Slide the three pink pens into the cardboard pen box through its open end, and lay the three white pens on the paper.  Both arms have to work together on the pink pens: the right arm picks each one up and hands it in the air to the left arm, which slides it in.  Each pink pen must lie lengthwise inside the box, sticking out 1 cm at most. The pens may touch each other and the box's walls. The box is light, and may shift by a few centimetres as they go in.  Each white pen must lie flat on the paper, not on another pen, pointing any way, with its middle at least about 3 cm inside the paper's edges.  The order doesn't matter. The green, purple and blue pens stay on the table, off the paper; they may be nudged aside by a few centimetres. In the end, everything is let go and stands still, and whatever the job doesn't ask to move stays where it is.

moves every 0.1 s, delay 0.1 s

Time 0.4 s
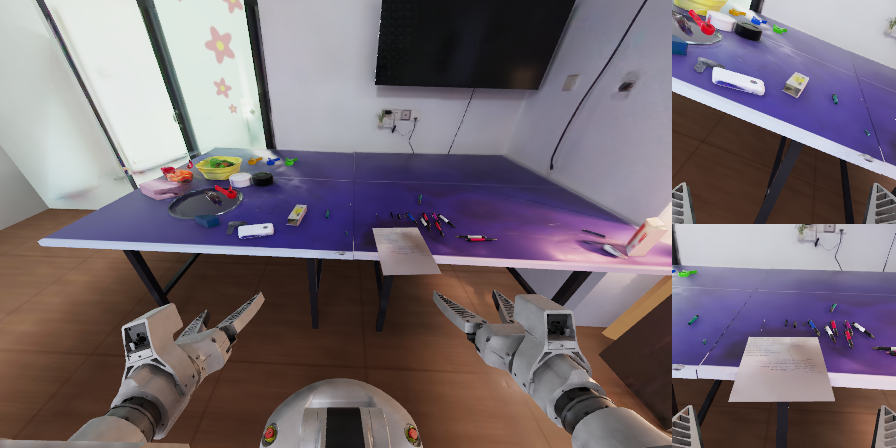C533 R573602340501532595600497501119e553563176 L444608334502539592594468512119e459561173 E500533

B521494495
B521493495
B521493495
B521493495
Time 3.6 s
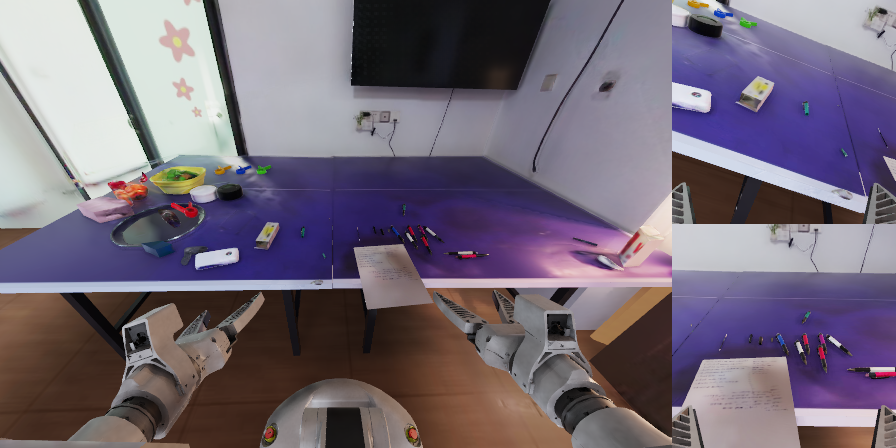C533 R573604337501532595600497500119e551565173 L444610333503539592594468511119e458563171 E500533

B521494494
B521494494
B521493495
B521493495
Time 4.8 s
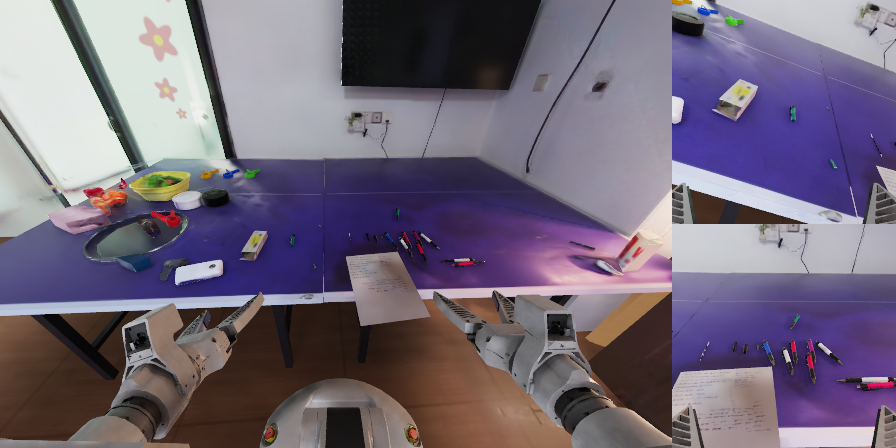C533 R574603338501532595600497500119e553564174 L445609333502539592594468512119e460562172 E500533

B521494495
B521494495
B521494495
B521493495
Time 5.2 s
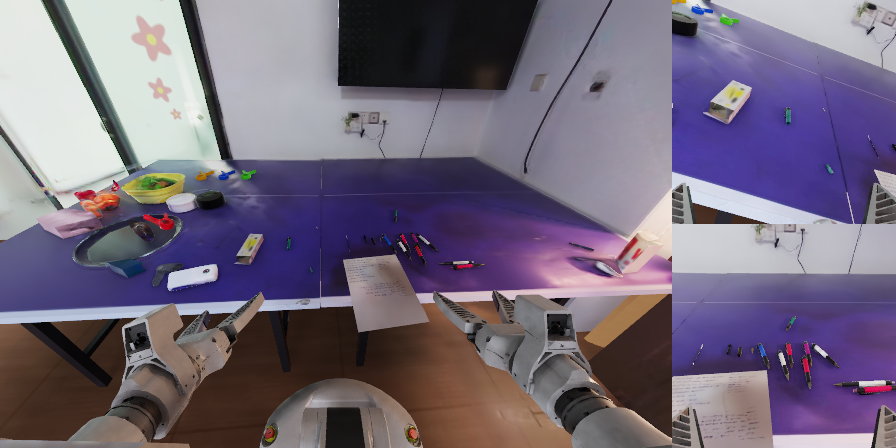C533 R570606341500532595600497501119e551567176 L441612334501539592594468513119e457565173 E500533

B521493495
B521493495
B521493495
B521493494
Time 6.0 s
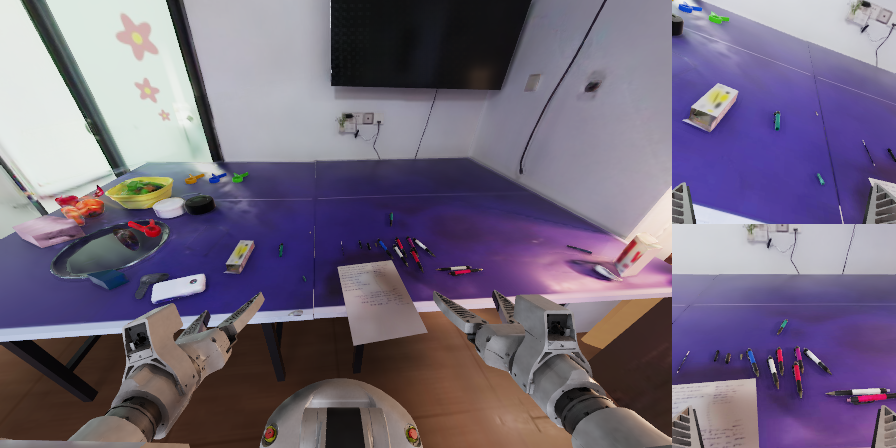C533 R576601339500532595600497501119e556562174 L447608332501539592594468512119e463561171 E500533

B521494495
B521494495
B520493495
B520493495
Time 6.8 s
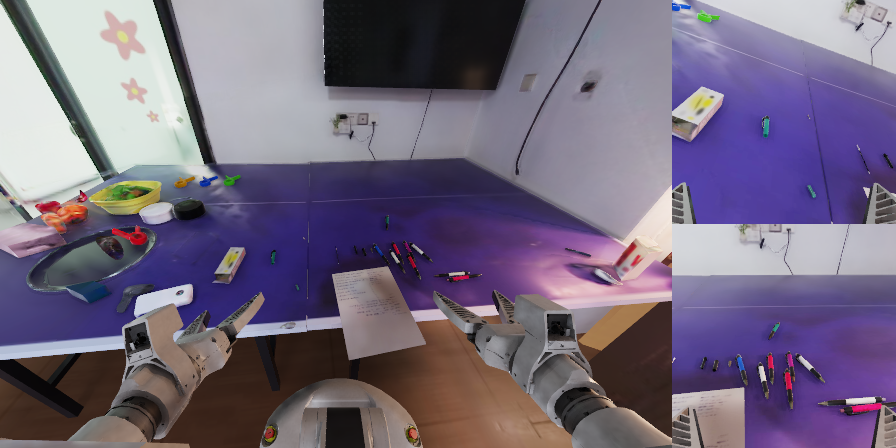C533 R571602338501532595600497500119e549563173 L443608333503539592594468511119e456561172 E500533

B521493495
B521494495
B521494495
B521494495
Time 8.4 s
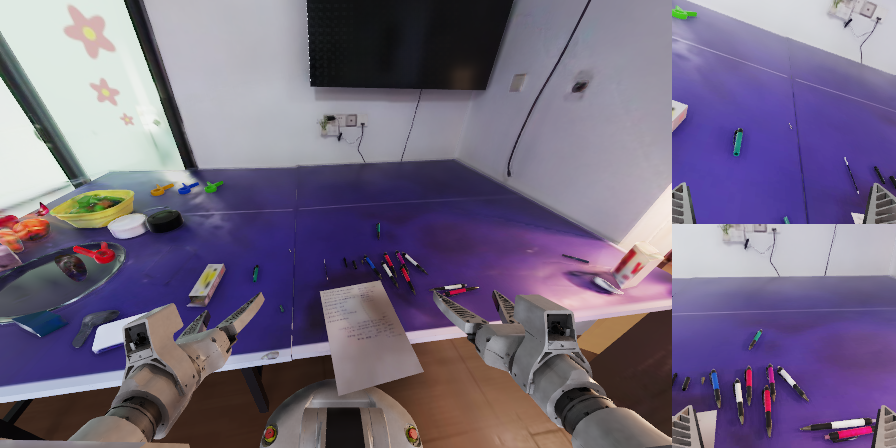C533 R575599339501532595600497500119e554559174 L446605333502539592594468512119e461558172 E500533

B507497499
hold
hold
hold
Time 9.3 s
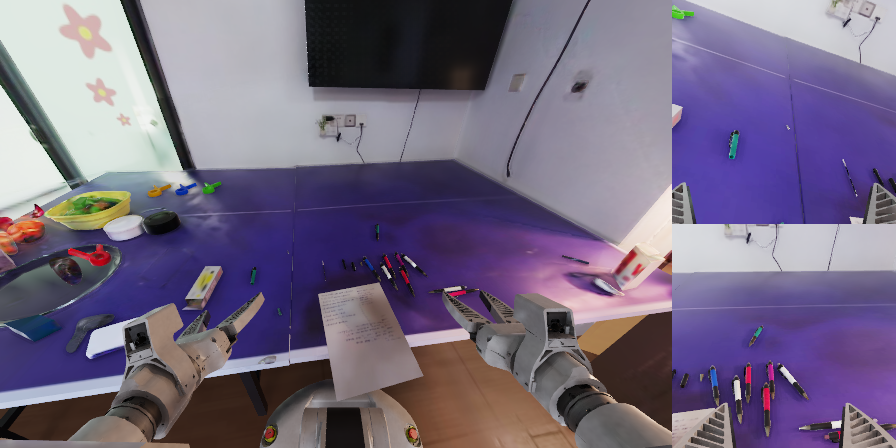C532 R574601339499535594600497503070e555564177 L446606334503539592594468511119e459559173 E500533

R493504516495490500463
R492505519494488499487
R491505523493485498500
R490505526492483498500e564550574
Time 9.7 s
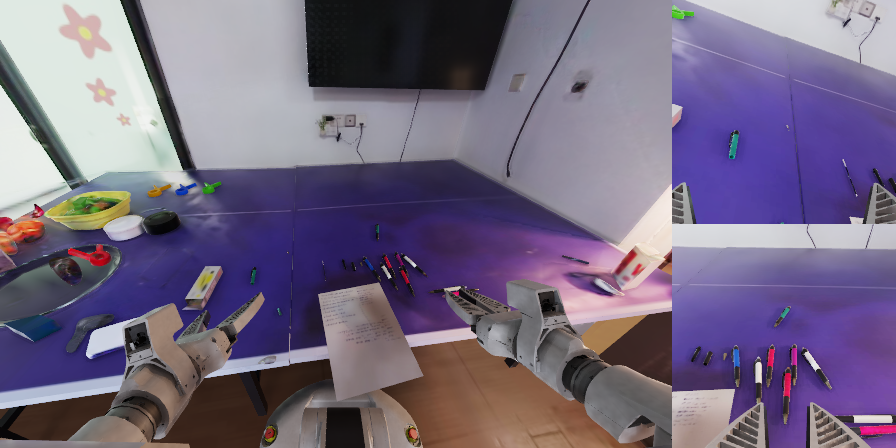C532 R571605344485544588598498518027e566580190 L446606334503539592594468511119e459559173 E500533

R491505527491483497500e569535580
R493506527492483495500
R494505528492483494500
R495506527492483494500
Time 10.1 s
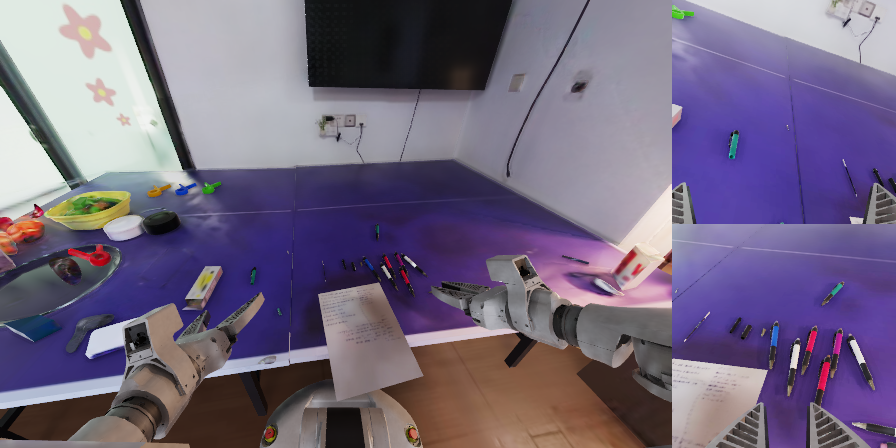C532 R566610353466556575591499542027e591592218 L446606334503539592594468511119e459559173 E500533

R496506527492484493500
R497507526492486493500
R498506527493491493500e536474558
R499505528493495492500e525475557
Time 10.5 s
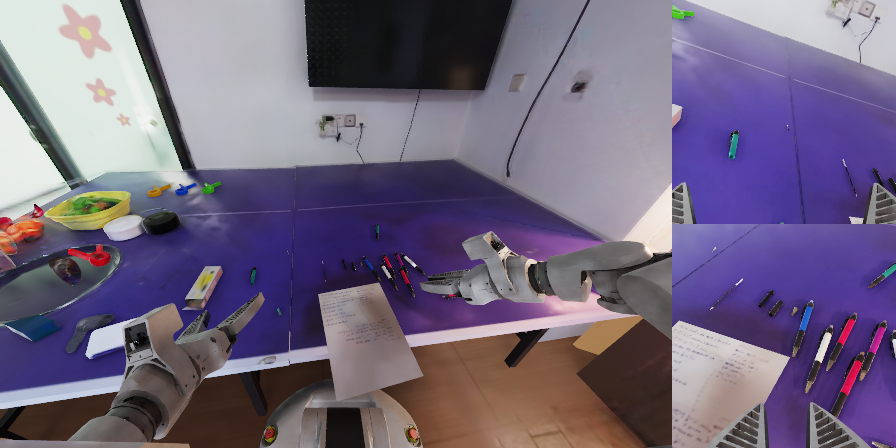C532 R562615361456568558579500561027e610586243 L446606334503539592594468511119e459559173 E500533

R501505528494500492500
R501501529494503492500
R505502529494507492500e521458550
R508499531495510492500e512463550
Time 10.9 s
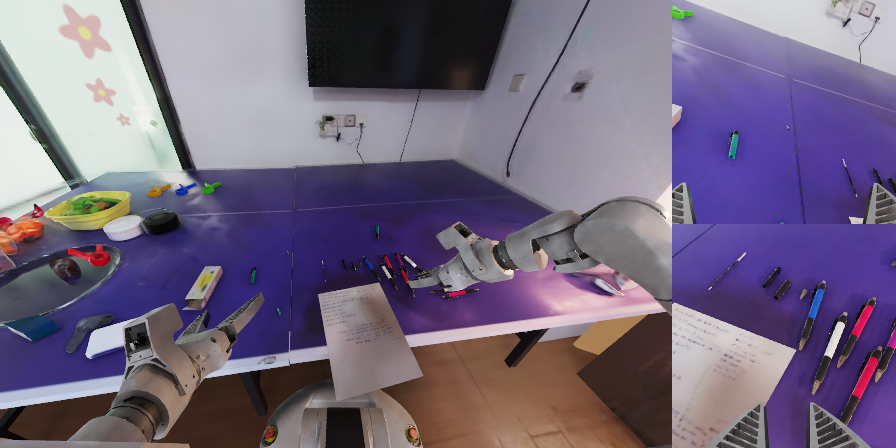C532 R557621368460578548578501562027e618576263 L446606334503539592594468511119e459559173 E500533

R507497533495513493500e500474550
R506495535496514493500e488484550
R502496536495515494500e482487550
R496497535494516495500e480485550
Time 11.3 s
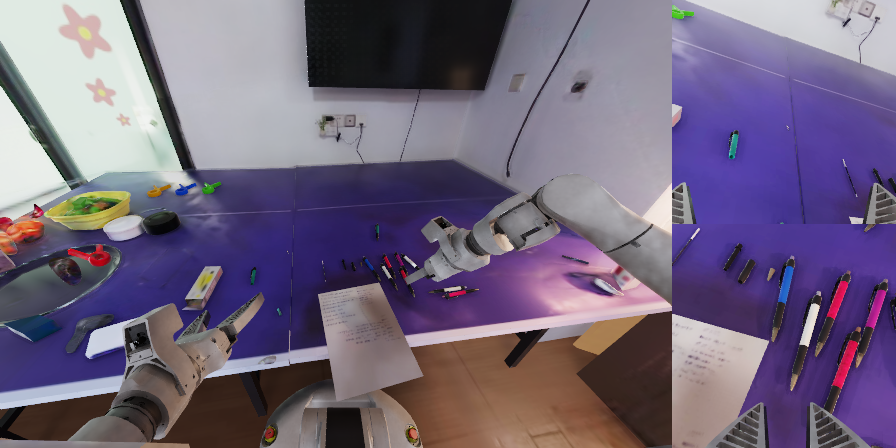C532 R558627374475586544587500550027e618567280 L446606334503539592594468511119e459559173 E500533

R495495538493517495500
R495493537494515496500
R497487531498510498500
R500484530500509499500
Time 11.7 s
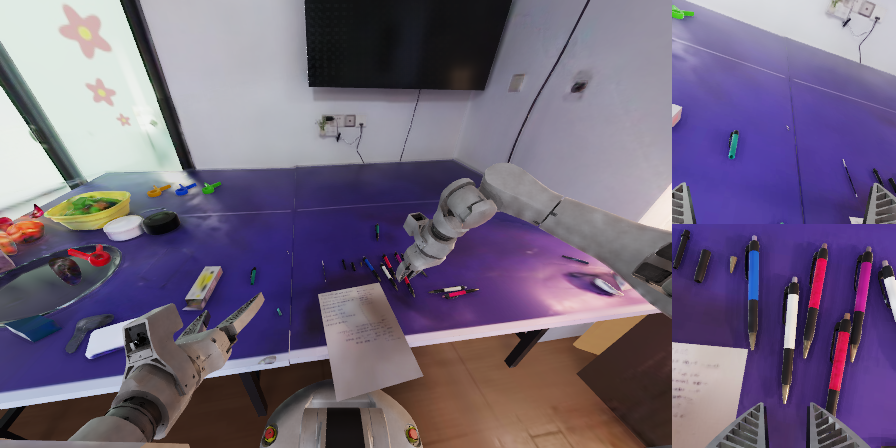C532 R556631382489593535595499532027e612559296 L446606334503539592594468511119e459559173 E500533

R498495521497508499500
R496494521498508499500
R496492516499505500500e495479515
R497492514500504500500
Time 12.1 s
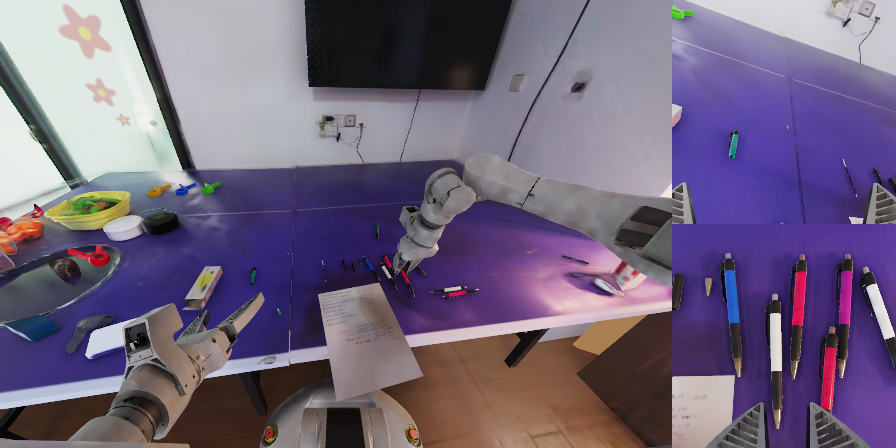C532 R556632388494595531598499522027e609551304 L446606334503539592594468511119e459559173 E500533

R498494513499505500500
R497499508498504500500
R498499508498503500500e494485510
R498499507499503500500e497483508
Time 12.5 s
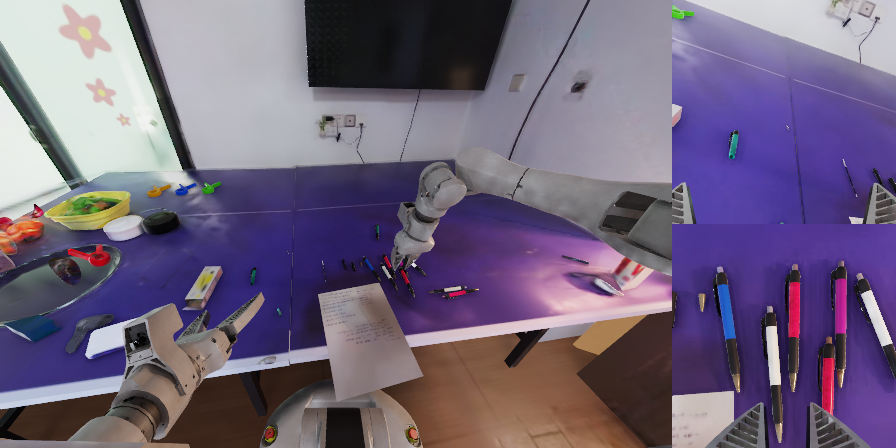C532 R555632390496596528599499517027e607547308 L446606334503539592594468511119e459559173 E500533

R498493512500503500500
R497495510499503500500
R498498505
R499499502e500493502
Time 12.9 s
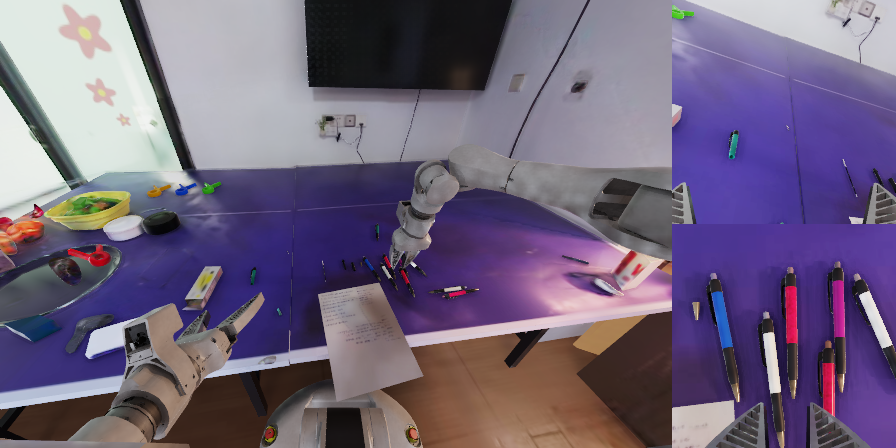C532 R555632393497596526599500513027e605543311 L446606334503539592594468511119e459559173 E500533

Re502493501
R499495504
R498496502
R499498501
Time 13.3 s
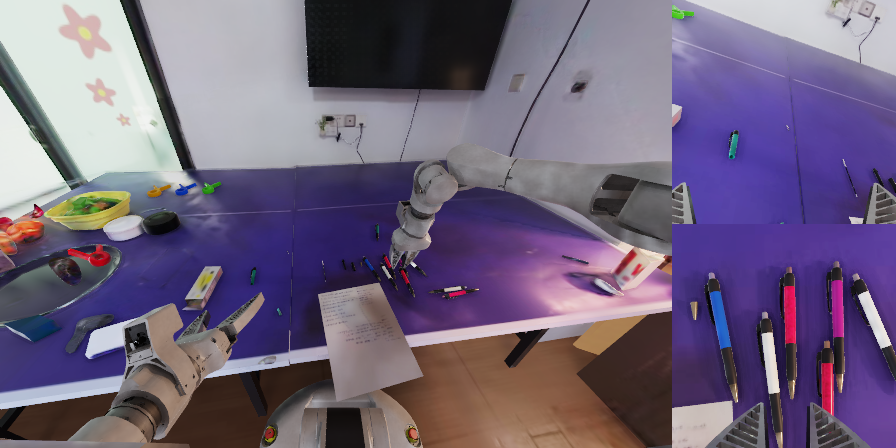C532 R555632393498597526599499513027e605542311 L446606334503539592594468511119e459559173 E500533

R500499501
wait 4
R500498501
R500499501
hold
hold
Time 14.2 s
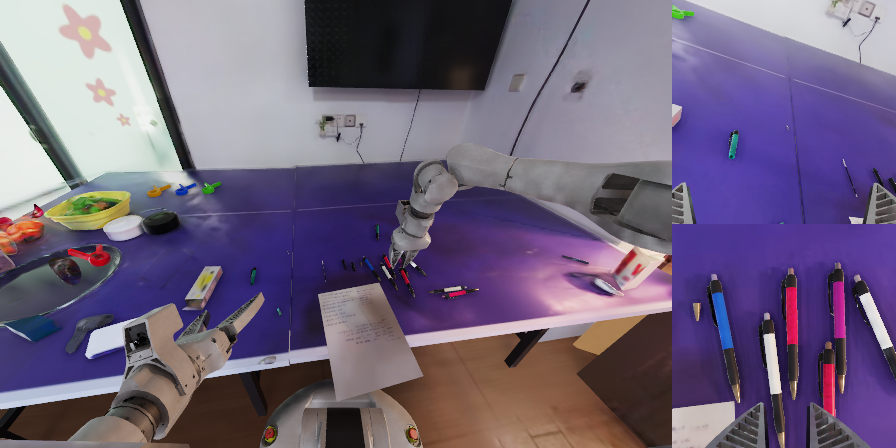C532 R554631393497596526599499513027e604541311 L446606334503539592594468511119e459559173 E500533

hold
R500503505500500500496
R500506510
R499513519500499499500
R499518525500498499500e476496515
R497521526e470498516
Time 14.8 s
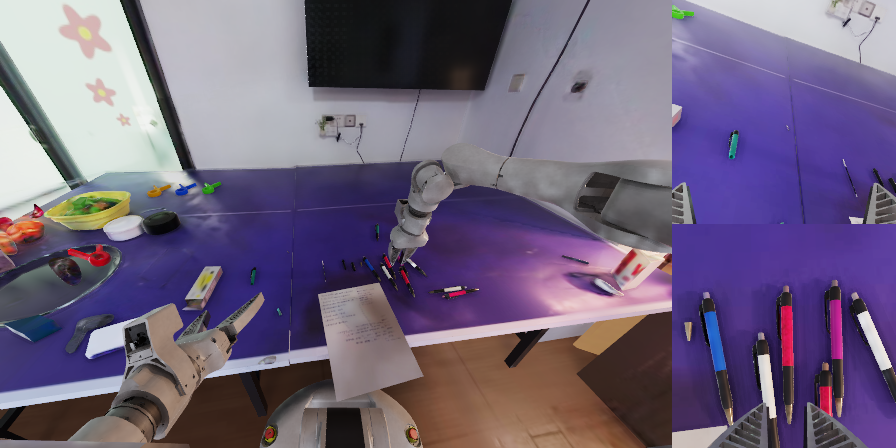C532 R555633399498596527599499512023e601542313 L446606334503539592594468511119e459559173 E500533

R497512533501498500500
R496517524
R497521515499498500500
R497520506
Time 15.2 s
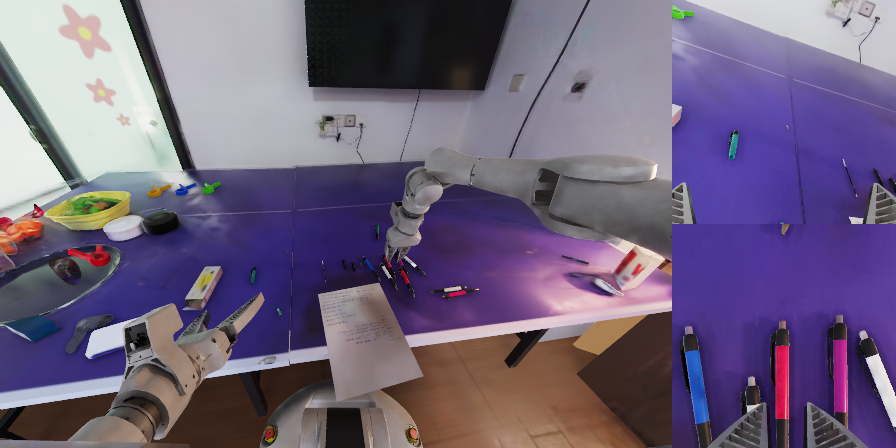C532 R555642411497596527599499515023e587542320 L446606334503539592594468511119e459559173 E500533

R497517500
R498514498
R499511499
R500507499
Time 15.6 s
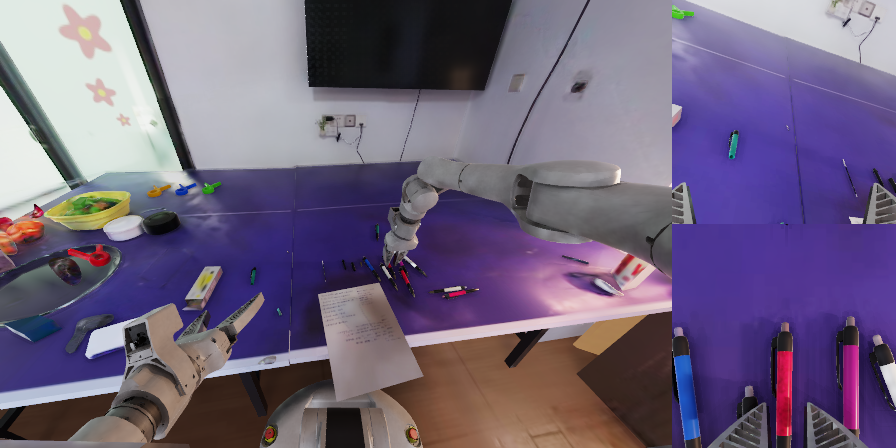C532 R554648412497596527599499516023e582544321 L446606334503539592594468511119e459559173 E500533

R500505498
R500503499500500500478
R500503499500500500478
R501502499500500500492
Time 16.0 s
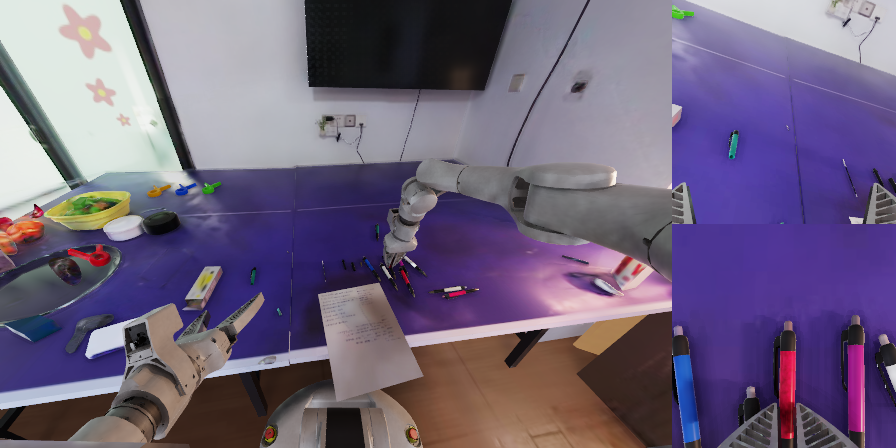C532 R554649412496596527599499516009e581545320 L446606334503539592594468511119e459559173 E500533

R501502498500500500493
R501502498500500500493
R502502499
R502502499
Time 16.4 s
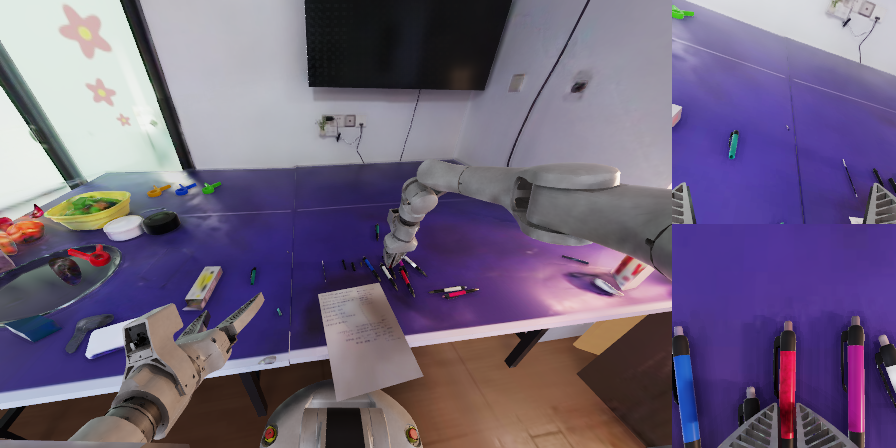C532 R554649412496596527599499516009e582545320 L446606334503539592594468511119e459559173 E500533

R501496498
R501491498
R500479499
R500469500
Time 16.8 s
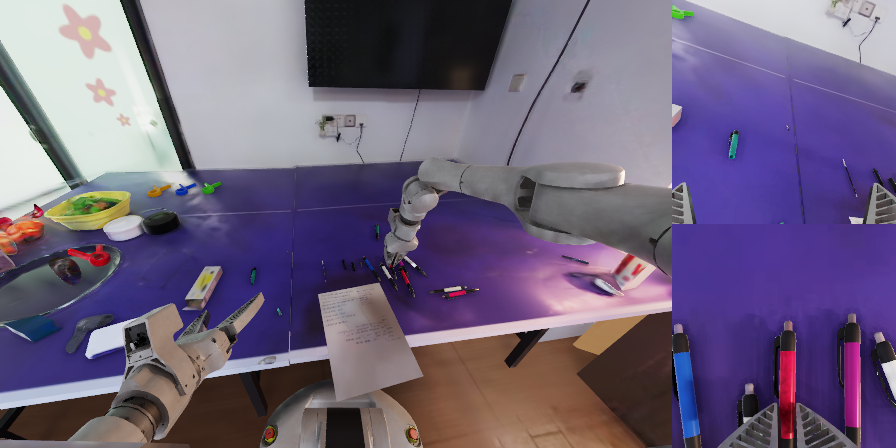C532 R554647411496596527599499516009e583544320 L446606334503539592594468511119e459559173 E500533

R500472501
R501480501
R501490500
R500496500
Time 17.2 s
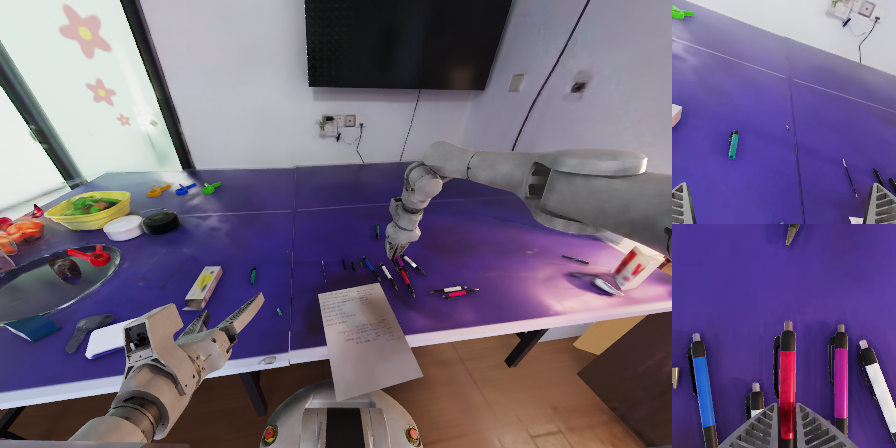C532 R554638412496596527599499516009e585540321 L446606334503539592594468511119e459559173 E500533

hold
hold
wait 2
R497498497500497500493 L502501500500502502460
R495497495500494500493 L504501502500504504460
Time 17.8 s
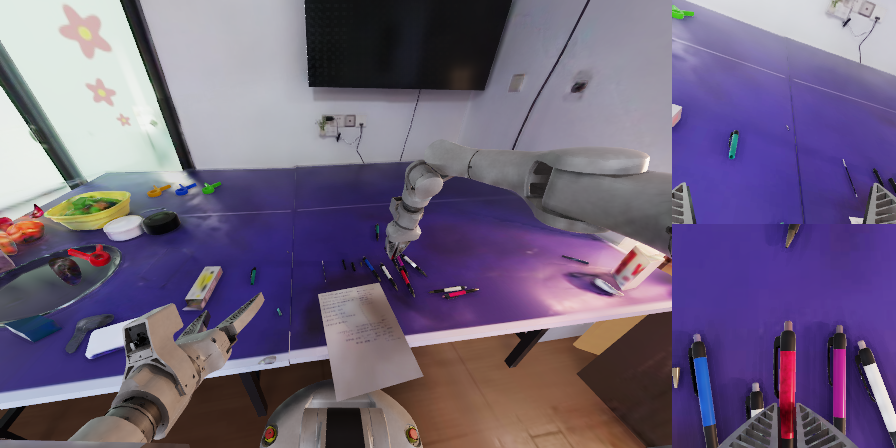C532 R554637412496596527599499516009e585540321 L446606334503539592594468511119e459559173 E500533

R491494492500489500493 L508503504501508509460e461503499
R488492488501485500493 L512506506501511512460e450505502
R486491485501482500493 L516506508501513514466
R486492484501481500493 L514505509502513514489
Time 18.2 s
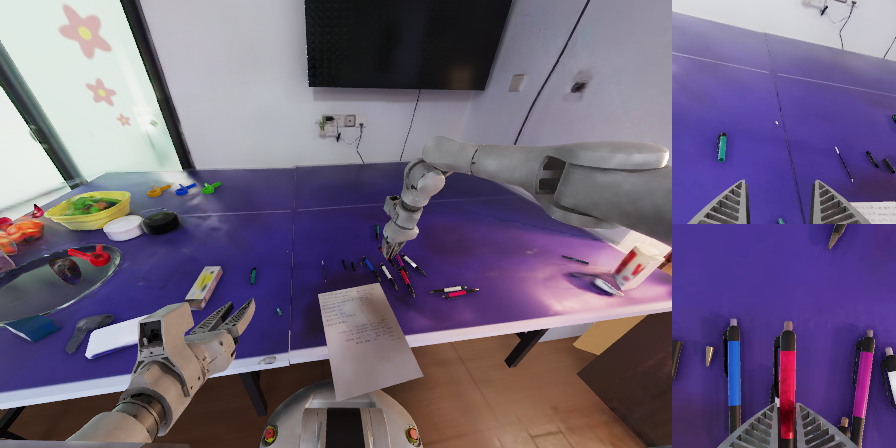C532 R549635408491596527594499534009e589537320 L449608336508540591598480500037e446560174 E500533

R485492484501481500493 L514505509503514514500
R485492484501481500493e512483498 L515506509503514515500
R484492484501481500493e511481498 L515505509503514515500
R482487489502481501493 L516505509503514514500
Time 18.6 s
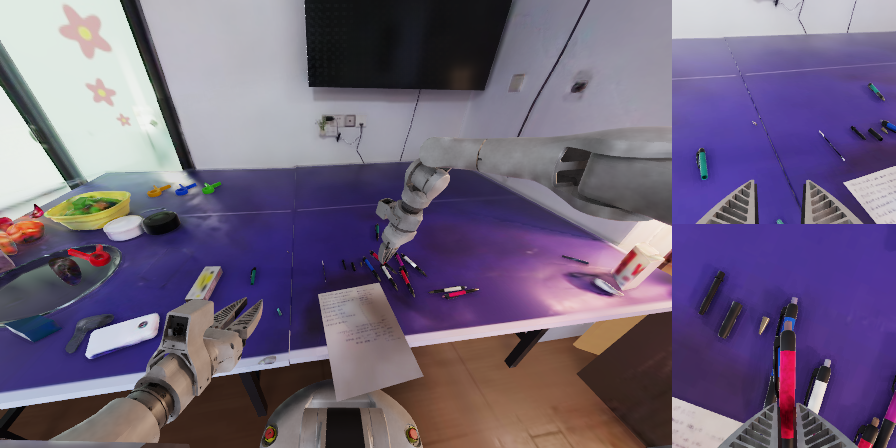C532 R542633400484596523581499558009e594533319 L454611339517539590598501481031e432564178 E500533

R482490488501481501493 L515505509504514514500
R483492486501481501493 L515505508504514514500
R482493486501481501493 L515505508504514514500
R482494485501480502493 L516506509505514514500
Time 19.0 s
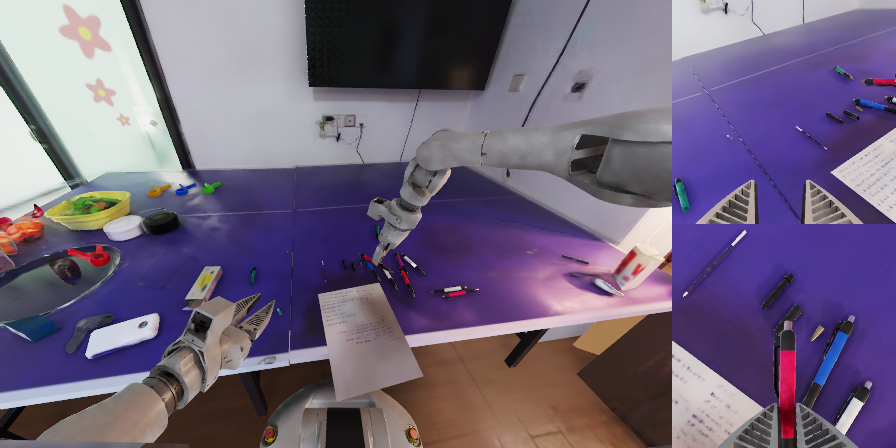C532 R535629395477595519562499578009e597528318 L460613342526539588591520464031e420566184 E500533

R482494485501480502493 L515506509506514514500
R482494486501481501493 L516506508506514514500
R482494486501481501493 L517506507505514514500
R481494485501480501493 L517506507505514513500
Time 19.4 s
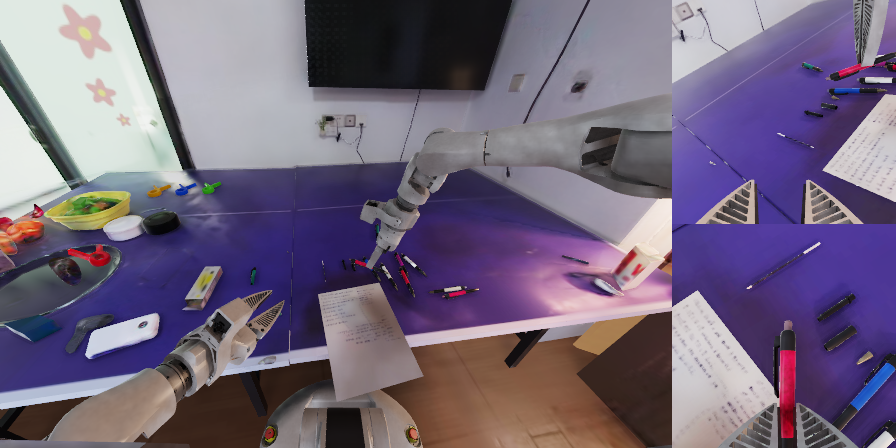C532 R528628389471595513539499592009e599524317 L465615346534539586577541451031e410567193 E500533

R481495485501480502493 L517506508506514513500
R481496485500480502493 L516506507507514513500
R482498484500481501493 L516506507507514513500
R482498485501481501493 L517507507507514513500
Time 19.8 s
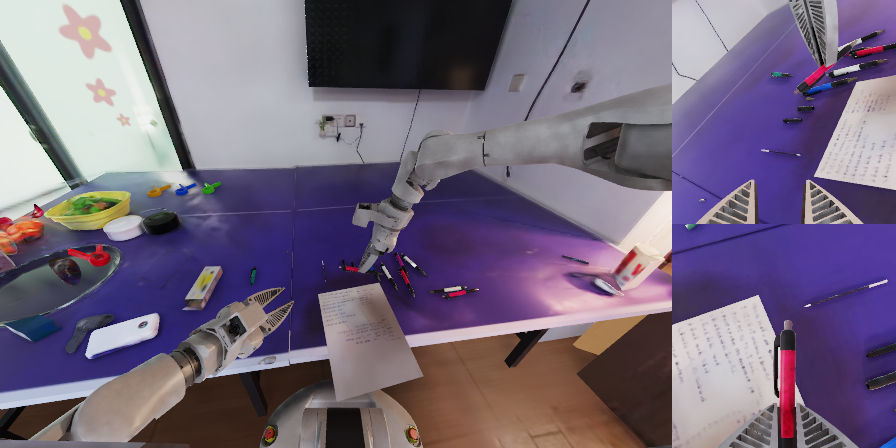C532 R520626382467594504512499599009e598522318 L471617349543538582558558443031e402567202 E500533

R482498484500480501493e495505503 L517507507507514513500
R482499483500480501493e493507503 L516507507508514513500
R482503481499481501493 L516506508508513512500
R483503483499482501493 L515505508507512511500
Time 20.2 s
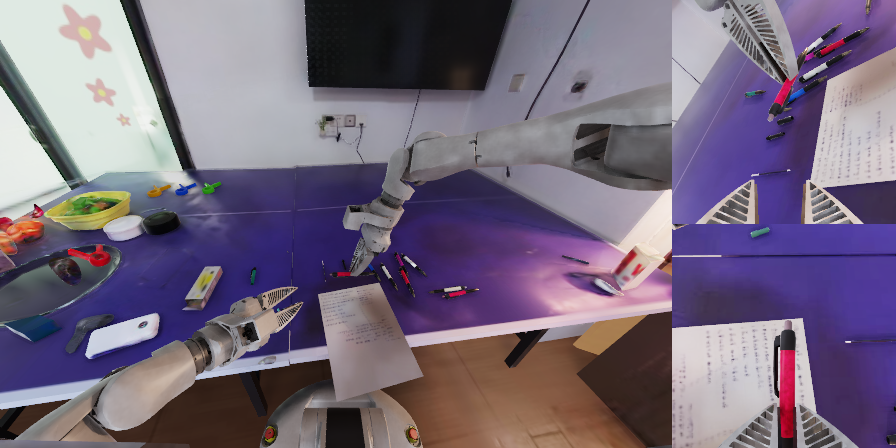C532 R513624376466594496484498599009e596522319 L477620352551539577535572441031e395566212 E500533

R489503489499488501493 L509502506505508507500
R492504491500491500493 L509502505503505504500
R494504491500491500493 L511503504502503503500
R493503491499491500493 L510502505502503502500
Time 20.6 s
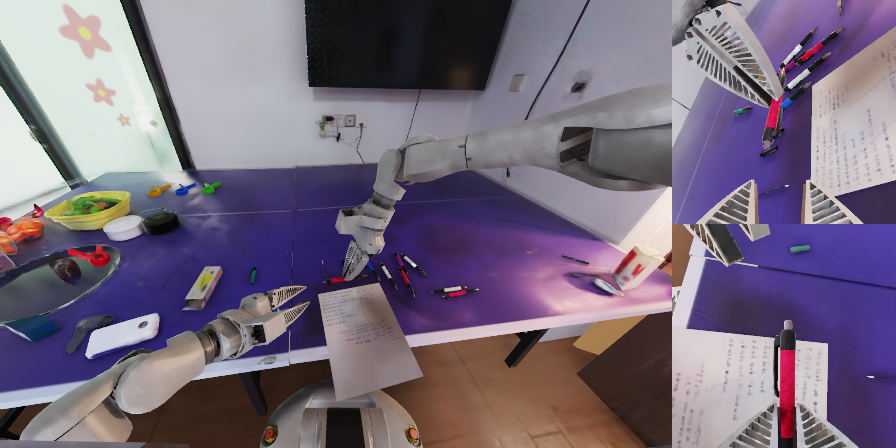C532 R508625372466593490468498595009e593523320 L482621354555539574522579442031e392567219 E500533

R495503493499493500493 L506502505502502502500
R496503494500494500493 L505501504502502502500
R498503495500495500493 L505500503
R498503495499496500493 L505501503
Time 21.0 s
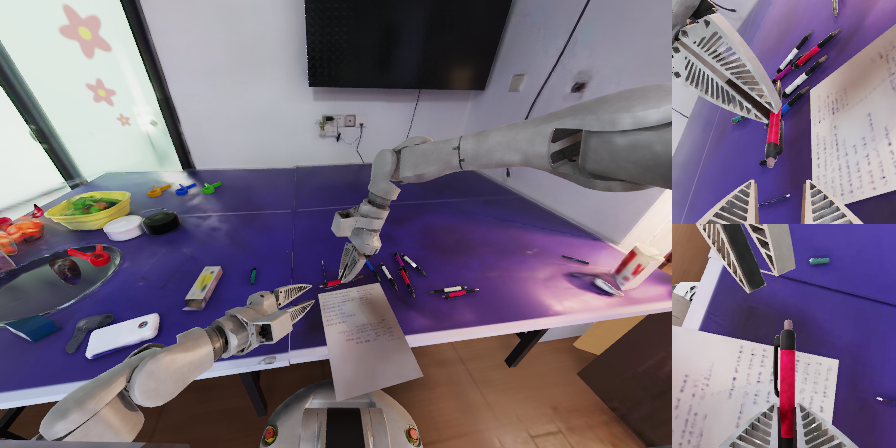C532 R506625370466593487459498591009e591523321 L484622356556538573519580443031e392568222 E500533

R498504495499497500493 L505501503
R498504495500496500493 L504502504
R499503496500497500493 L503502502
R500502497 L501502501
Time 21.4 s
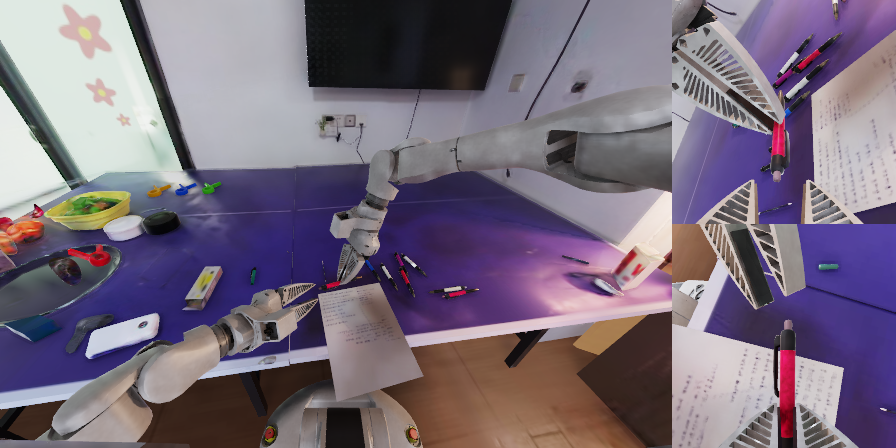C532 R505625369467593485455498589009e590524321 L486622357556538573519581444031e393569224 E500533

R501502498e498496501 L500502500
R501503498e498496501 L500502500
L500502499
L500503499
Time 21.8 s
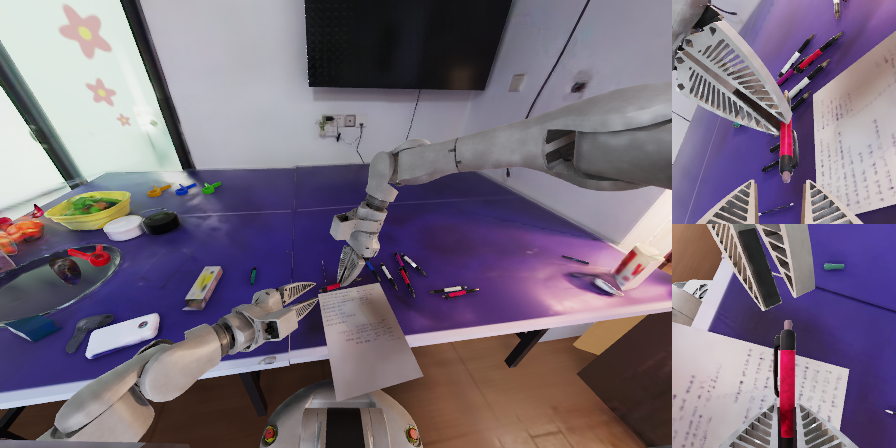C532 R505626368467593484454499589009e590523321 L487621358556538574519581444031e393570225 E500533

L500503499
L500502499
L500502499
L500502499
L500502499
L500502499
L500502499
hold
L502502501
L505503502
L509503506
L513504509
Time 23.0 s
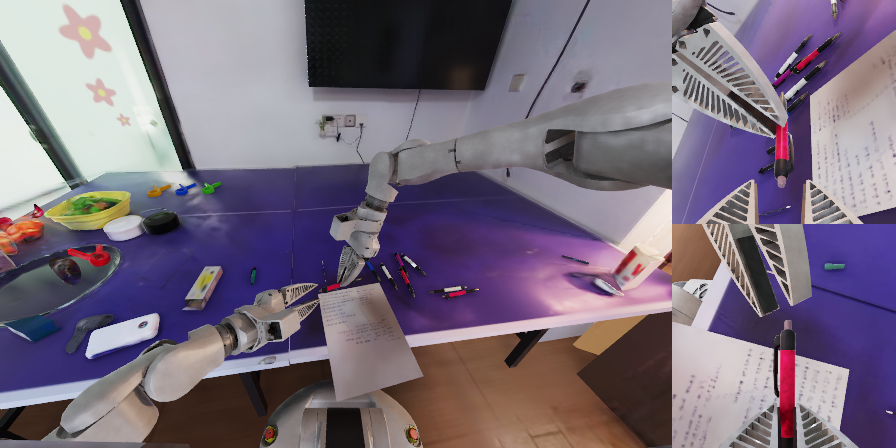C532 R505626368467593484454499589009e590523321 L488623358556538573519580444031e394571226 E500533

L514503511
L513503512
L509502510
Re497493501 L506500507
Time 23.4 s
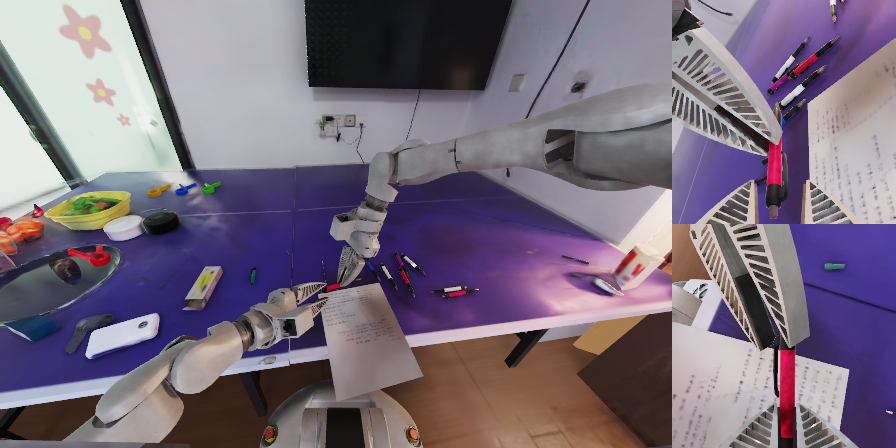C532 R505626368467593484454499589009e590523321 L494625360557538573519580443031e396576230 E500533

Re497493501 L503500504
R499497502 L501500502
R499498501 L499501501500500501469
L499501500500500501469
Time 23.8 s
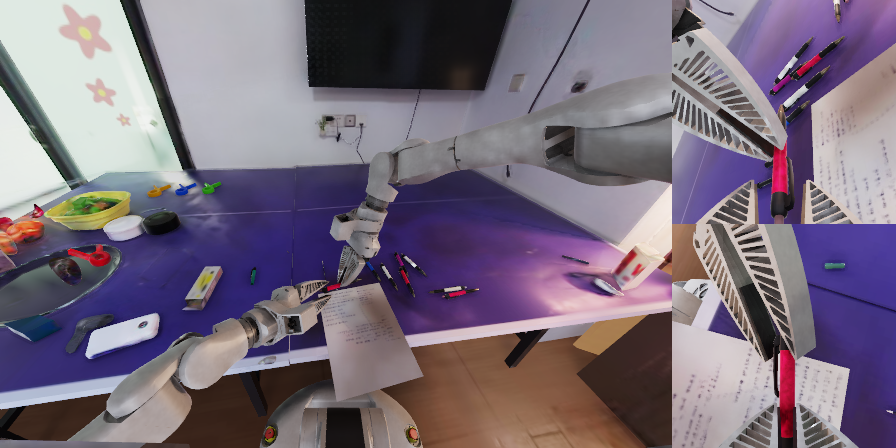C532 R505626368467593484454499589009e589521322 L496625362556538573519581444023e397577231 E500533

L500500500500500500487
L500501500500500500487
L500501500500500500487
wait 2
R500500500500500500520
R500499500500500500520
R500499500500500500517
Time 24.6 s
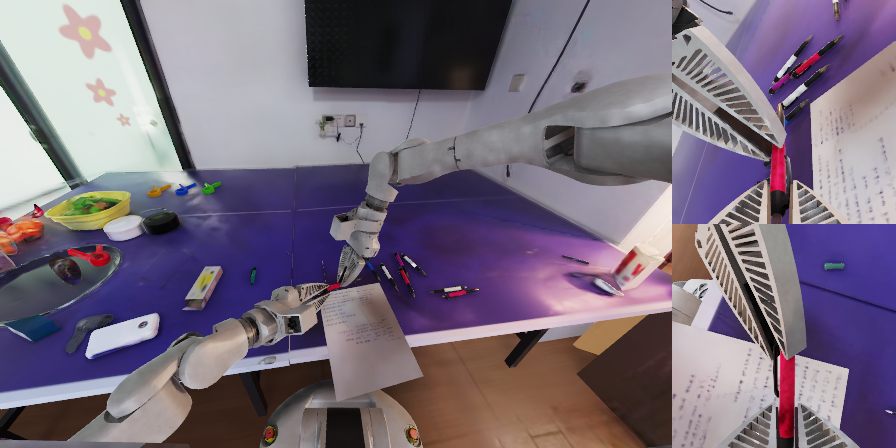C532 R505626368467593484454499589018e589521322 L495625362556538573518581444014e397577231 E500533

R500498500
R503495501 L496500498
R506491502 L491500496
R514487505 L482501491498499499490
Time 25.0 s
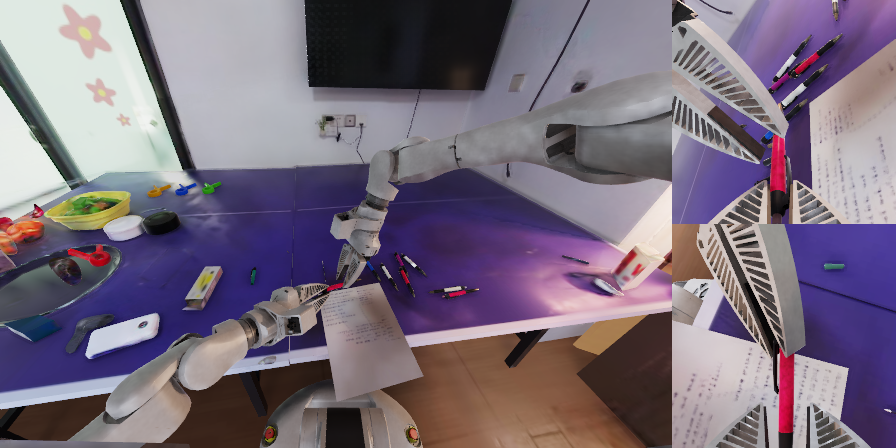C532 R505625368467593484454499589027e589521322 L495625362556538573518581444014e397577231 E500533

R521485507500501499500 L476502487497497498490
R529489507501502498500 L472502485495495497490
R535494507502502497500 L472500484493493495490
R538497505502502497500 L471500484492491494490
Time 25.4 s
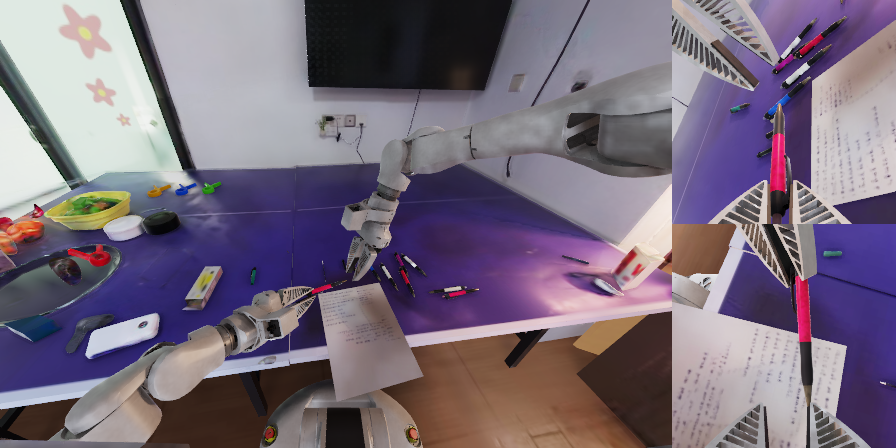C532 R512620370468593485455499589027e593518320 L485625359553540575522579443014e394572225 E500533

R538497505501503497500 L470502484491489493490
R537498505501503497500 L469502485491489492490
R537499505502502497500 L469502486491489492490
R537500505502502497500 L469502486492489493490
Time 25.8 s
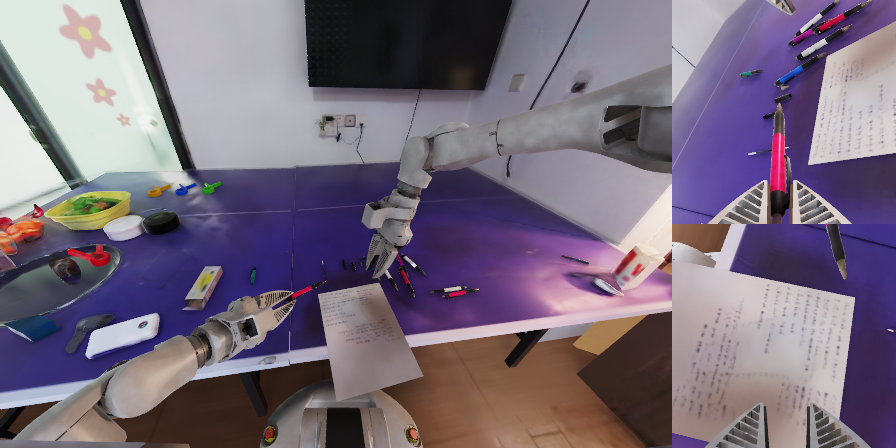C532 R529619372472595488459499591027e601515316 L470624354545544578539569439014e396567212 E500533

R537500505501503498500 L469502486492489493490
R537501504501503498500 L469503486492489492490
R538501504501503497500e513493490 L468503486493489492490
R537502504501502497500e511493491 L469503487493488492490
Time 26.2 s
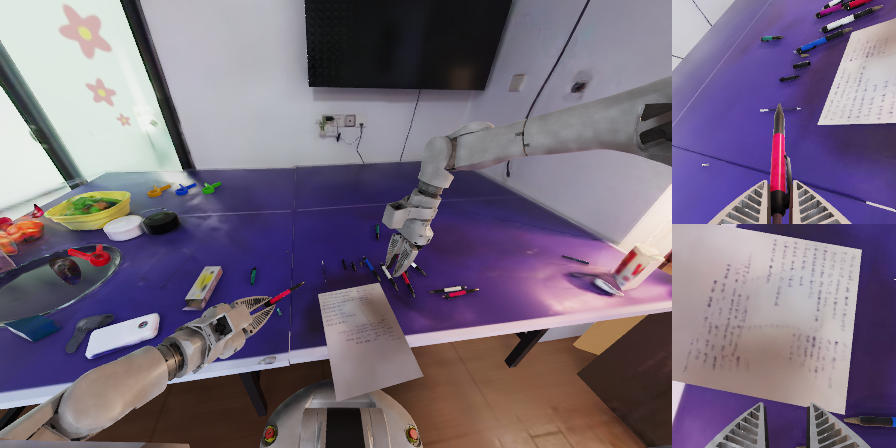C532 R544620374475596490462499592027e608514311 L456625350537548580555558440014e400564202 E500533

R535500507502502497500 L469504487493488492490
R537502507502503497500 L469504487493488492490
R538503506501503497500 L468504487493488492490
R538504505501503497500 L468504488494488492490
